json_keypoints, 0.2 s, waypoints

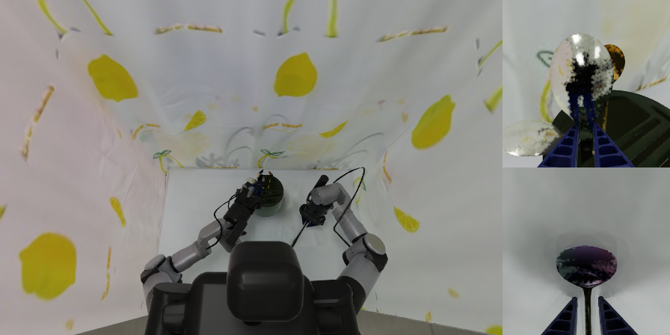R 333 -268 13, -17 12 -98, -58 -81 0, 20. L 460 -39 218, 83 -49 -27, -48 -87 9, 15. Camera 54 6 1299, 41 -1 -91, -1 -100 1
{"right": {"points": [353.4, -283.0, 129.9, 344.9, -251.9, 12.6, 321.7, -284.3, 12.5]}, "left": {"points": [360.8, 19.0, 250.6, 451.9, -54.8, 219.5, 468.8, -24.2, 216.2]}}

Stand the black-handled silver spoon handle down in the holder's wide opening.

{"right": {"points": [352.9, -283.7, 127.1, 345.0, -253.0, 9.6, 321.8, -285.2, 9.5]}, "left": {"points": [360.9, 19.0, 250.5, 455.6, -48.2, 218.8, 465.3, -30.8, 216.9]}}
